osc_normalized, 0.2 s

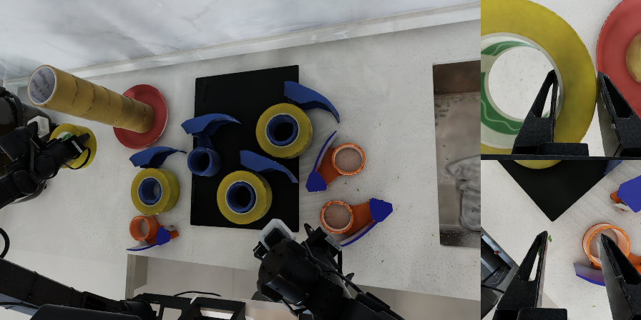R 193 -122 157, 36 34 -87, 70 -71 1, 42. L 446 485 121, 58 16 -80, 28 -96 1, 29. Camera 277 -211 719, 12 34 -93, -3 -94 -34

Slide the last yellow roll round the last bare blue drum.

[0.000, 0.000, 0.000, 0.000, 0.000, 0.000, 0.15, -0.169, -0.244, 0.129, 0.006, -0.033, 0.109, 1.00]
